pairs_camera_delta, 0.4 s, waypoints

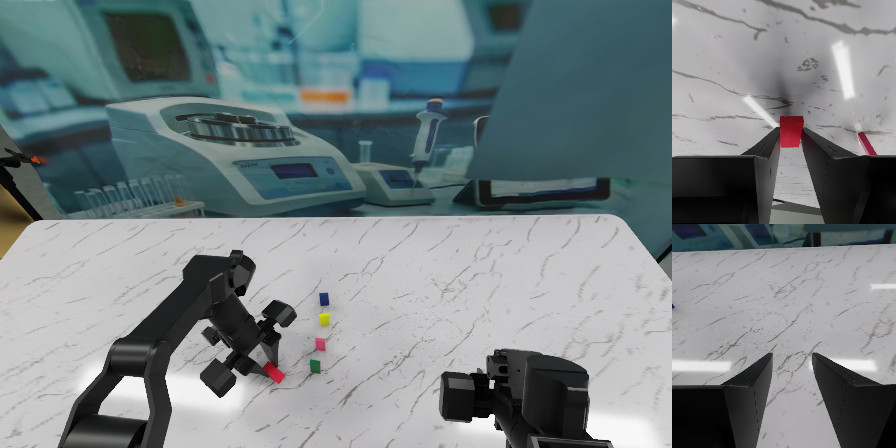R 245 237 561, 9 -9 99, 99 5 -9, 35. L -125 271 674, 36 79 49, 62 -60 51, 16. Camera 704, -2 -69 -72

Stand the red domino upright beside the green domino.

R: position x=+0 y=+0 z=+0 rotation rx=+0.0 ry=+0.0 rz=+0.1 grip=-1 | L: position x=+27 y=-3 z=-39 rotation rx=+27.8 ry=+8.9 rz=+22.2 grip=-6
